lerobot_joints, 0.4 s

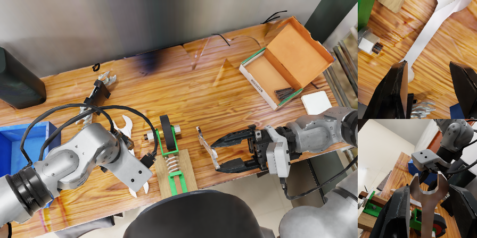R joints -78 -85 122 -3 17 -80 -9, 164 -81 180, 3 100 -5, 85 0 53, 39. L joints -93 70 -90 -29 2 10 -67, 241 101 74, 9 -8 -99, -52 84 -12, 43. Camera 87 15 698, 30 -8 -95, -27 -96 0
{"right_j1.pos": -78.5, "right_j2.pos": -85.2, "right_j3.pos": 121.6, "right_j4.pos": -2.9, "right_j5.pos": 16.6, "right_j6.pos": -79.7, "right_j7.pos": -8.6, "right_grip.pos": 49, "left_j1.pos": -93.3, "left_j2.pos": 69.8, "left_j3.pos": -90.2, "left_j4.pos": -28.6, "left_j5.pos": 2.3, "left_j6.pos": 9.5, "left_j7.pos": -66.5, "left_grip.pos": 54}

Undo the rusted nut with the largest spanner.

{"right_j1.pos": -78.5, "right_j2.pos": -85.2, "right_j3.pos": 121.6, "right_j4.pos": -2.9, "right_j5.pos": 16.6, "right_j6.pos": -79.7, "right_j7.pos": -8.6, "right_grip.pos": 0, "left_j1.pos": -94.7, "left_j2.pos": 69.4, "left_j3.pos": -93.1, "left_j4.pos": -34.4, "left_j5.pos": 12.5, "left_j6.pos": -1.3, "left_j7.pos": -68.1, "left_grip.pos": 56}
